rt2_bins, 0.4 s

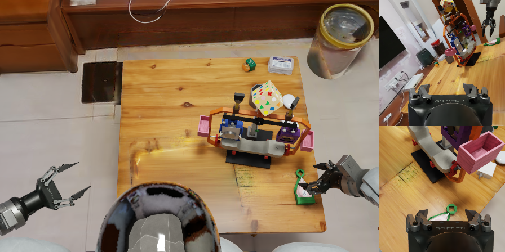R 367 -403 75, 40 38 -84, 72 -69 3, 79. L 307 260 244, 60 -74 -31, -77 -43 -48, 72. Camera -64 -32 1318, 44 0 -90, 0 -100 0

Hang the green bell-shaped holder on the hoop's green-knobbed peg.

0 130 120 123 126 134 133 55 128 128 128 128 128 128 73
